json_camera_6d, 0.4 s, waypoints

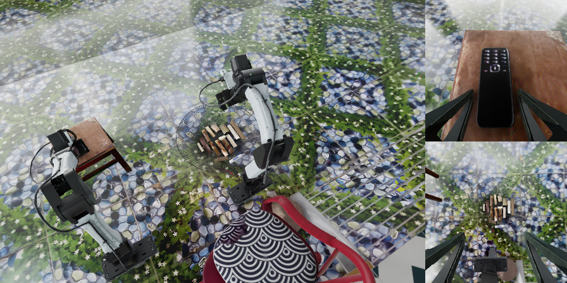R 74 -168 979, -23 14 96, 87 -41 27, 98. L -634 42 1081, -42 -6 91, 78 -52 33, 73. Camera 1205, 0 -53 -85
{"right": {"position": [0.074, -0.168, 0.979], "rotation": [-0.427, -0.904, 0.026, 0.874, -0.405, 0.268], "gripper": 0.098}, "left": {"position": [-0.634, 0.042, 1.081], "rotation": [-0.457, -0.850, -0.263, 0.785, -0.525, 0.330], "gripper": 0.073}}

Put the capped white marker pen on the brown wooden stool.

{"right": {"position": [0.074, -0.168, 0.979], "rotation": [-0.427, -0.904, 0.026, 0.874, -0.405, 0.269], "gripper": 0.098}, "left": {"position": [-0.609, 0.006, 1.009], "rotation": [-0.456, -0.849, -0.269, 0.785, -0.526, 0.329], "gripper": 0.073}}
